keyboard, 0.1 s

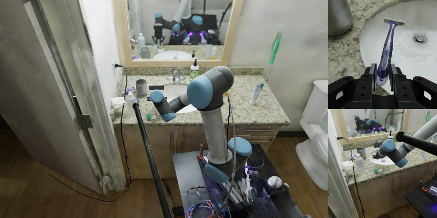R -40 942 1093, -1 70 71, 100 0 2, 17. Camera 1015, 0 69 73, 100 -1 0

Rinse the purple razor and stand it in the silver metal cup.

> f1 w1 x17
